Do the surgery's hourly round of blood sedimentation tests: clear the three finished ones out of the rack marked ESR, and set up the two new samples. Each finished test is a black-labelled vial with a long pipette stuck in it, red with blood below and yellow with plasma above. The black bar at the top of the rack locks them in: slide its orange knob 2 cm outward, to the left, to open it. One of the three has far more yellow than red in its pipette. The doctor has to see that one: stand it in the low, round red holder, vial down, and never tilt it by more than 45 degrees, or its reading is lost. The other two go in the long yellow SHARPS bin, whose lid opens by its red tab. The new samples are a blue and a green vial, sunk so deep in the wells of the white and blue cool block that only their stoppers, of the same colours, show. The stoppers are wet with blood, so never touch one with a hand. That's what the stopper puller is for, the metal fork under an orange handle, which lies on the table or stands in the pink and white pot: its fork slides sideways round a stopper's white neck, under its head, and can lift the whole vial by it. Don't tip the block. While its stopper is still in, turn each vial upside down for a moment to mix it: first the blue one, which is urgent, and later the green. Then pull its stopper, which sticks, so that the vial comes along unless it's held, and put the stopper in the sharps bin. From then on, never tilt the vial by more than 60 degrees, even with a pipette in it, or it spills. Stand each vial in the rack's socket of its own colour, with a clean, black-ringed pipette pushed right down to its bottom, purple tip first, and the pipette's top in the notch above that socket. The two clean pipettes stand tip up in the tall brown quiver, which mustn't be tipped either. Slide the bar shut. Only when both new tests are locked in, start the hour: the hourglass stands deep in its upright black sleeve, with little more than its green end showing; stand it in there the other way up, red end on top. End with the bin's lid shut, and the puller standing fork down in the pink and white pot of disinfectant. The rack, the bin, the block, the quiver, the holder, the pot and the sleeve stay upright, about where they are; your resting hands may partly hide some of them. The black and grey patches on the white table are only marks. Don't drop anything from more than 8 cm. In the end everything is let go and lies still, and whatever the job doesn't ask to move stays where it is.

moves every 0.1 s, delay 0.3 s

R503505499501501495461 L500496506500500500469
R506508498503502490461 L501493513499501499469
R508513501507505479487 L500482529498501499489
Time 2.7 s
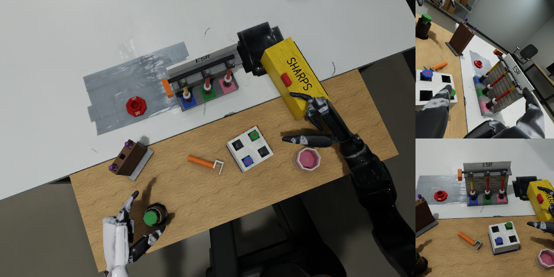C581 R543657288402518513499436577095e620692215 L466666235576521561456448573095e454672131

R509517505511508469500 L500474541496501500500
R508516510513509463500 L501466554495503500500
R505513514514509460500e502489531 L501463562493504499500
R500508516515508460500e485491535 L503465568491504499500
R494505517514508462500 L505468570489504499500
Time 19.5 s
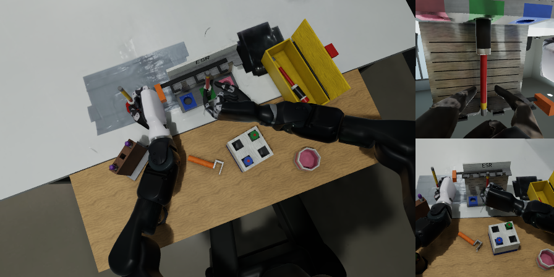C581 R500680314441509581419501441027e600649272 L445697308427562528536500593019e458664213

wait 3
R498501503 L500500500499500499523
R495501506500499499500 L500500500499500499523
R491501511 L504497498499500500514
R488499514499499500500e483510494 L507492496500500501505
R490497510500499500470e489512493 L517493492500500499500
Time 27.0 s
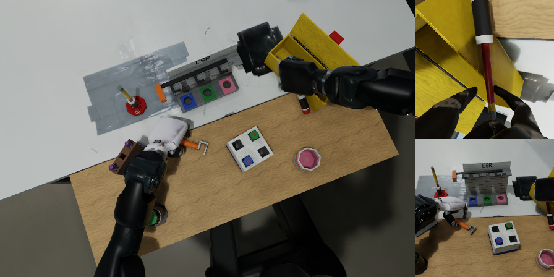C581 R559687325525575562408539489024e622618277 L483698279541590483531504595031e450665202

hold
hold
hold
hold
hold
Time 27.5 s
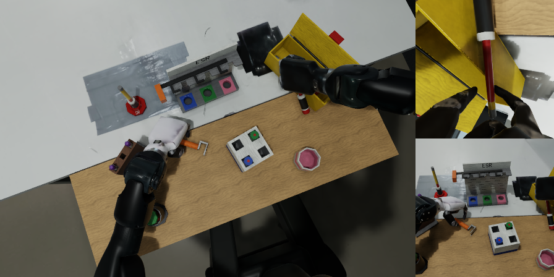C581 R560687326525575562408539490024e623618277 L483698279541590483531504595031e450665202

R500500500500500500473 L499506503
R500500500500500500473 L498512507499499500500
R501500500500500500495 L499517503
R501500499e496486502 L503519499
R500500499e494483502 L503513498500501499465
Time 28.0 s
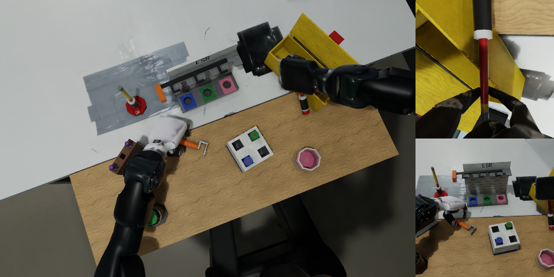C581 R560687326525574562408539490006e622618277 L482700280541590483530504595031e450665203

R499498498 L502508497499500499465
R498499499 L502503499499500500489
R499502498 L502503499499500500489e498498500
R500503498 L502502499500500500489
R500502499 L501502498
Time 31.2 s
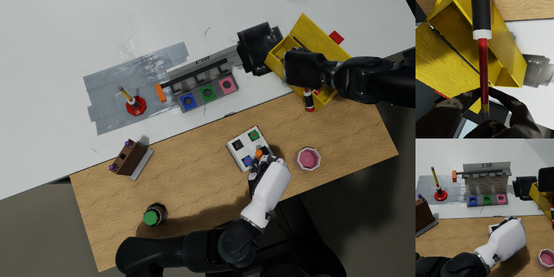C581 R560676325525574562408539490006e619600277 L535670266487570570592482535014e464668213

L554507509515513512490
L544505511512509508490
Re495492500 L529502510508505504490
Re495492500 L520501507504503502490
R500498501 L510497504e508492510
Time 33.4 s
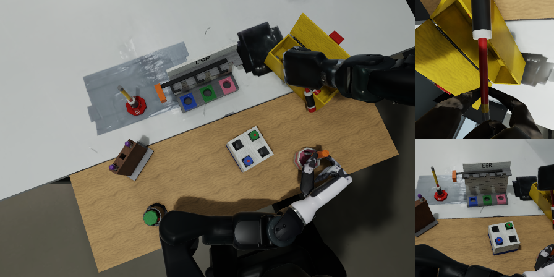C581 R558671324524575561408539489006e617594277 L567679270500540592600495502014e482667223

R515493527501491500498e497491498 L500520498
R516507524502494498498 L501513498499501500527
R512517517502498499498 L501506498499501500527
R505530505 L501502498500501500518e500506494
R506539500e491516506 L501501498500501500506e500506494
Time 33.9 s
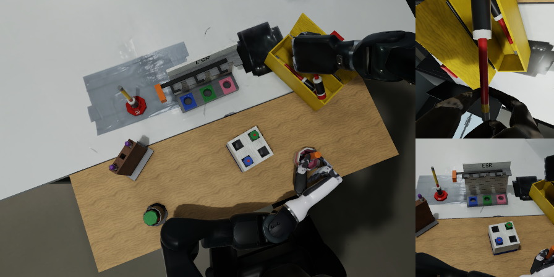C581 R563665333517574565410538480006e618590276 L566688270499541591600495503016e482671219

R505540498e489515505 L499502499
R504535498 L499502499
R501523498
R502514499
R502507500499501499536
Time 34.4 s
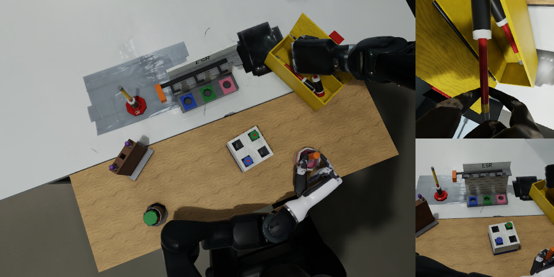C581 R564679334516574566410538479006e615595277 L567688269501541591600495502031e482672218

R502503501500501500536
R502502501500500499520
R502503501500500499506
R503503500
R502502500
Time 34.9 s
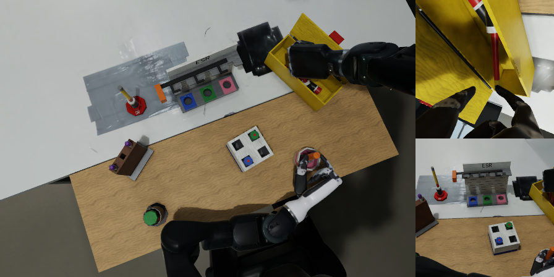C581 R563682334516574565410538478031e614598278 L567689269501541591600495501031e482673218

hold
hold
hold
hold
hold
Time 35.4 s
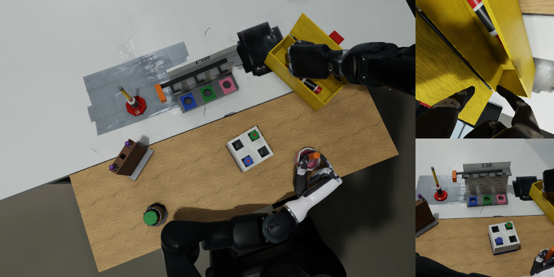C581 R564682334516574565410538479032e616597277 L567689269501541591600495501031e482673217

R506491495 L500498494
R513482489 L500497488500499501500
R520479484499502502500 L495492482
R525478483498504503500 L490489479499500501500
R536482477494509507472 L470483484
R543484472490513510472 L455478490499499500500
R548487473485519514490e551487475 L439475494498498501500
R548488476482523517500e549491473 L433470494498499500500
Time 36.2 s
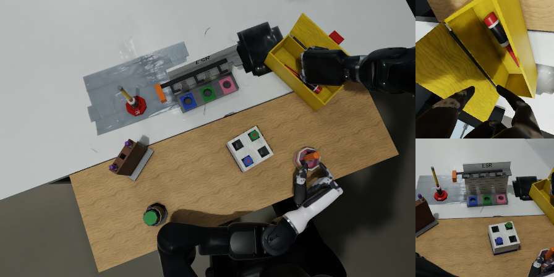C581 R572677324516579559408534480020e626592273 L563684261501541591600496501031e475671215

R544490483481524517500 L428468497497499501511
R540492489480526518500 L427468498497499502511
R535495494480526519500 L428465502497498502507e437445468
R534498497480526518500 L427465504496498503500e442440461
R529501498479526518500 L427465506497497503500
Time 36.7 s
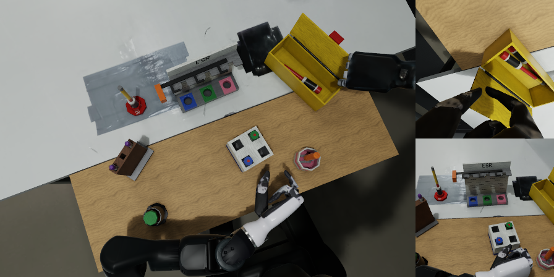C581 R590672312507597525401504511005e645589264 L532671257500548588600497502038e448655208

R526503499479526518500 L426465508497496503500
R524507501479525517500 L437470506499496503500
R524512501477526519500e532554481 L446473506501496503500
R524522500474527520500e521546487 L464483503
R523529500472528520500 L475489502
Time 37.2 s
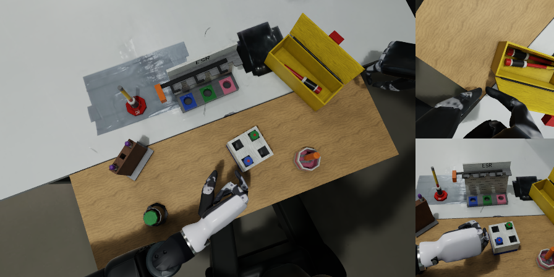C581 R598668312477597494417484554005e656597258 L500657258498556583600500503038e426629191

R517535504474526517500 L488495501
R507534508476524517500 L496498501
R493542516482517512500e488547509
R483552520488510507500e477558514 L500499501
R470556517493505505500
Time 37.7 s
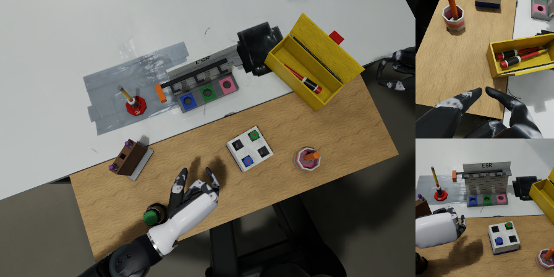C581 R603674317436573478458490590005e661616255 L491653258496556583600501504038e422620181

R465558511496501502500
R465541503 Le500505498
R469526496e484528501 Le500505498
R479512491e498517495 L500502499
R486505489 L500502499
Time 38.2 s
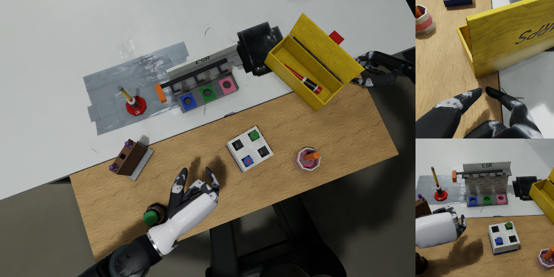C581 R594695325430567477467498594005e652634260 L491652259496555584600501504038e422620181

R489503487
R491501487
R489500485
R487500484e508504492
R486500483e507506491
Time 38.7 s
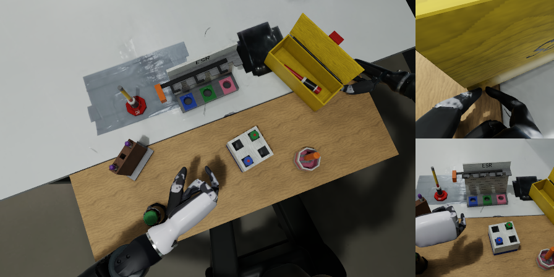C581 R587699322429567478468497595005e650640259 L490652258496555583600501505038e422620181

R486502482
R486502482
R487502483
R489502485
R491502488
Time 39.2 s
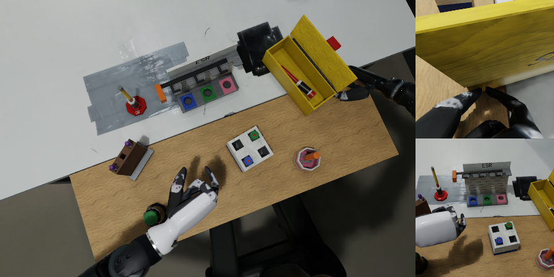C581 R581698317429567479468496595005e653641256 L490652258496555583600501505038e422620181

R494502492
R497501494
R498501496
R498501496
R498502496
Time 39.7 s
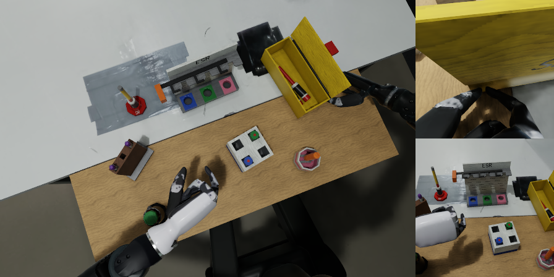C581 R578698314429567478468496595005e654641256 L490652258496555583600501505038e422620181

R499502496
R499502497
R499501497
R499501498
hold
hold
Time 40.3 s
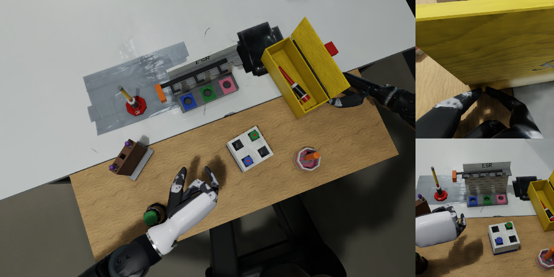C581 R578698313429567478467497594005e654641256 L490652258496555583600501505038e422620181

hold
R505497498
R509494497
R519488494502500500500
R530483494505500499500
R532480487514497495500
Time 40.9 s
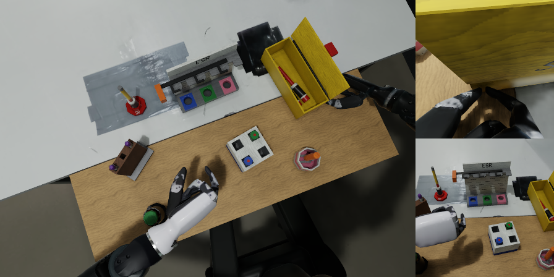C581 R578698311429567476466498594005e656639254 L490652258496555583600501505038e422620181

R529479480522494492500
R520479468529491490500
R516482463535489488500
R510486458536488487500e524484471
R507490459536488487500e519490473
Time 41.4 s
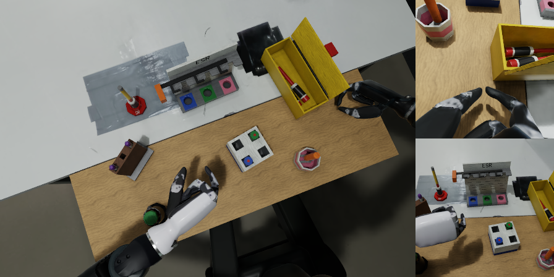C581 R588691302439579492454474585005e666631247 L490652258496555583600501505038e422620181

R501492459535488489500
R498495460534488489500
R496497466529490490534
R496498473525492491534
R494498477525492492517e510534461
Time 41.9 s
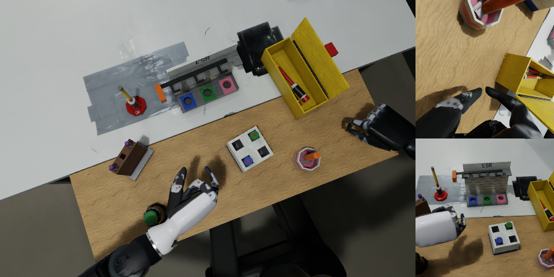C581 R589686283456582538427443539005e674628235 L490652258496555583600501505038e422620181

R495502474524493492505e508538457
R496508471523494492500
R493507472524492492500
R490505477526492491500
R489503482529492490500
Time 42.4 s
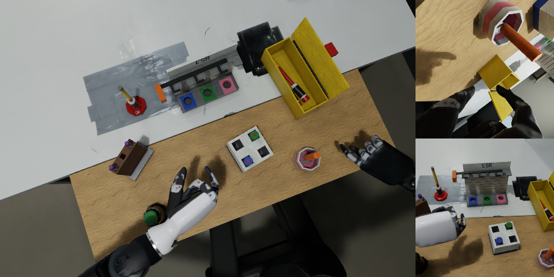C581 R585684271460561568413450494031e677638223 L490652258496555583600501505038e422620181

R483502486531490490500
R478501491533489489500e488534481
R476501502528491491500e484536486
R476502510521494495500
R481501513513496497500
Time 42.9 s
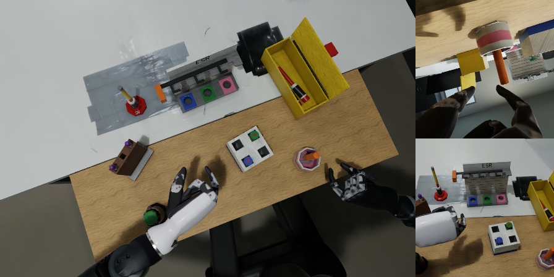C581 R577684261452524585412485455031e675650214 L490652258496555583600501505038e422620181

R486498515508498499500
R492497510505499499500e491515496
R496499506e494511493
R500499504
hold
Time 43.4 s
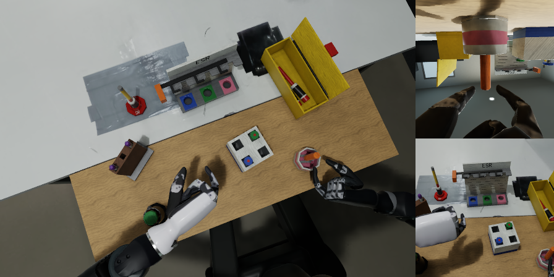C581 R569685265447509585415502447031e669660213 L490652258496555583600501505039e422620181

hold
hold
hold
hold
R498502504
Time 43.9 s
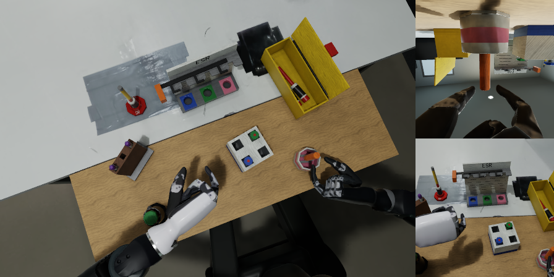C581 R569684266448508585415501448031e668662212 L490652258496555583600501505039e422620181

R496503508
R492504513499499500500
R489504516e485518504
R491502513e486517498
R495500507
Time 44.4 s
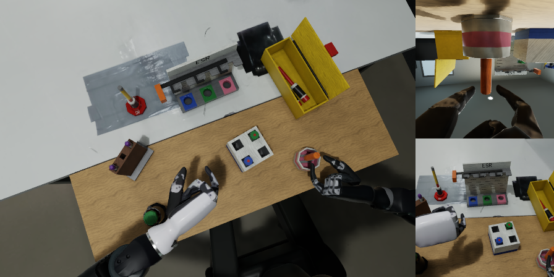C581 R569686268448509585415502447031e667664212 L490652258496555583600501505039e422620181

R498500502500501501465
R499500501500500501465
R499500501500500500488
R500500501500500500488
R500500501500500500488
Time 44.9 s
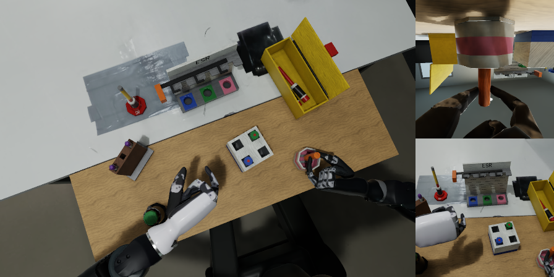C581 R566687270447509584415501447016e664667213 L490652258496555583600501505039e422620181

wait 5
R500494500
R500488501
R500478500
R500468500e507490505
R499462499e508488507
R499461500
R489469496
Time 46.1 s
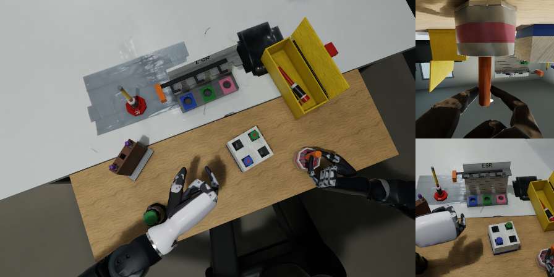C581 R566681271448511584415501447016e665666214 L490652258496555583600501505039e422620181

R479478493
R461478489
R447475486501498502490
R438469488502497504490e448522551
R436466492502497505490e440516558
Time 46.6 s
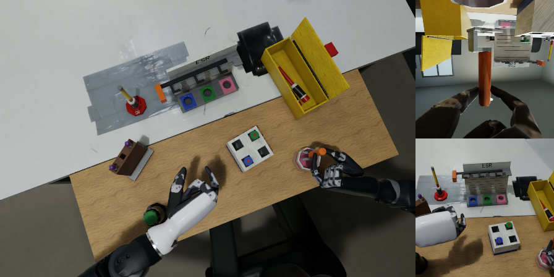C581 R560670271450513586414504449016e661665222 L490652258496555583600501505039e422620181

R446482497503497503490
R456497499503497504490
R472509499e477505514
R483510497e489497514
R492502499
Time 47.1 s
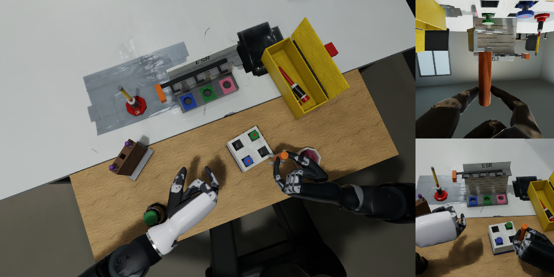C581 R536663269449509585414502448016e642673238 L490652258496555583600501505039e422620181

R498499500
R500498501
hold
hold
hold
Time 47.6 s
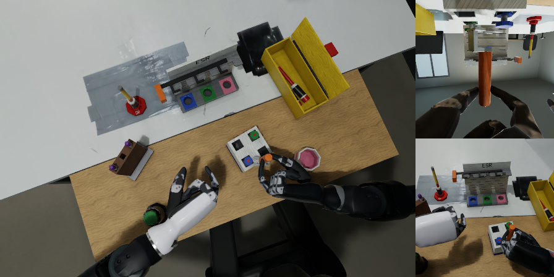C581 R531666267447510584415501447016e637674241 L490652258496555583600501505039e422620181

R501503501501501499490
R501508502
R498512501501501499490
R495514499500501498490e498493510
R490511496e493491517
R486503498
R484498501
R482499499
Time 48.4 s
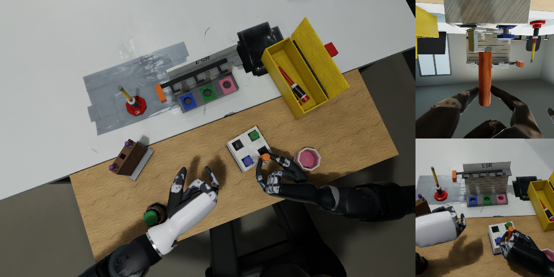C581 R530671267450511586414503449016e636674243 L490652258496555583600501505039e422620181

R486495498e486492518
R491491496e490486521
R495478498
R498467500
R499459499e490470531
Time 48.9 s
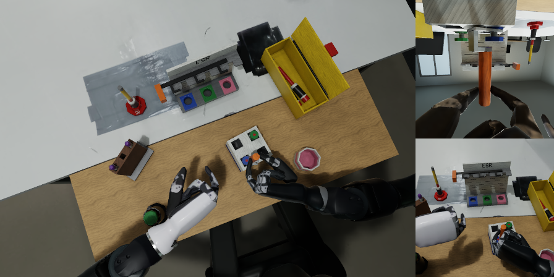C581 R524671268451511586414504450016e630670250 L490652258496555583600501505039e422620181

R498454500503499501490e487462536
R497454501504498501490
R496455501503498502490
R493464508502498502490
R490471514503498501490e493459524
